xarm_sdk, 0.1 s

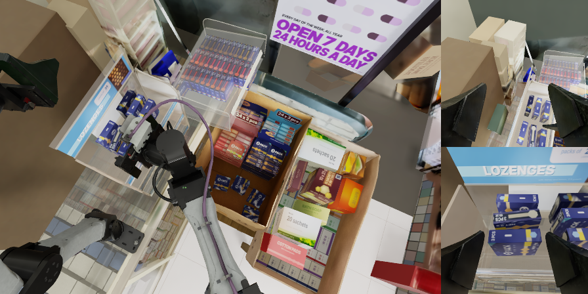R 244 217 607, -2 99 -14, 100 2 -3, 87. L 256 315 875, 94 33 -8, 34 -94 0, 87. Camera 159 -87 1228, 27 13 -95, 43 -90 0
right.set_servo_cartesian([243.5, 217.2, 606.5, -167.3, -81.6, 78.5])
right.set_gripper_position(847)
left.set_servo_cartesian([255.9, 314.8, 875.0, 178.5, -85.4, 21.2])
left.set_gripper_position(850)

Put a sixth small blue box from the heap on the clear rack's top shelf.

right.set_servo_cartesian([244.3, 180.2, 640.4, -172.6, -82.5, 83.2])
right.set_gripper_position(850)
left.set_servo_cartesian([255.8, 314.7, 875.0, 179.1, -85.5, 20.5])
